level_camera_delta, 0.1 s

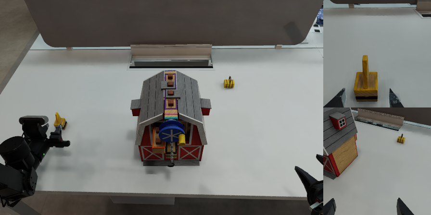R 306 486 235, -42 31 85, 90 0 44, 60. L -388 643 462, 6 26 96, 100 0 -6, 44. Camera 701, -3 77 64, 100 3 0

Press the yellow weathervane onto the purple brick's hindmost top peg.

R500500500500500500499 L496502500500498500499
